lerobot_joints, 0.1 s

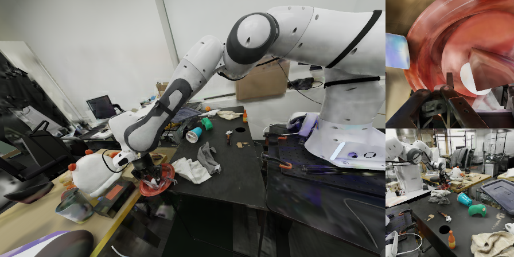R joints 15 64 24 -65 -21 126 -81, 646 401 46, -4 8 -100, -88 -47 0, 49. Camera 227 539 463, 54 -70 -46, -84 -50 -22
{"j1.pos": 14.9, "j2.pos": 64.4, "j3.pos": 24.1, "j4.pos": -65.1, "j5.pos": -21.3, "j6.pos": 125.5, "j7.pos": -80.8, "grip.pos": 56}

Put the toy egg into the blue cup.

{"j1.pos": 14.7, "j2.pos": 64.0, "j3.pos": 24.1, "j4.pos": -65.7, "j5.pos": -21.3, "j6.pos": 125.6, "j7.pos": -80.6, "grip.pos": 11}
